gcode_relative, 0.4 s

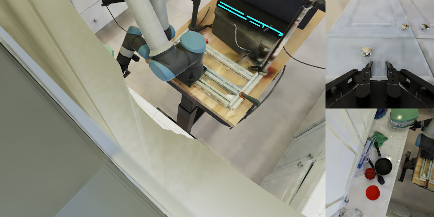R 248 -314 -83, 67 1 -74, -1 100 0, 29. Camera 603 352 1027, -32 -28 -91, -66 75 0

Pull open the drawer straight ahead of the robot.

G91 G1 X-24.8 Y47.5 Z1.7 A-11.5 B-2.0 C26.4 S34.1
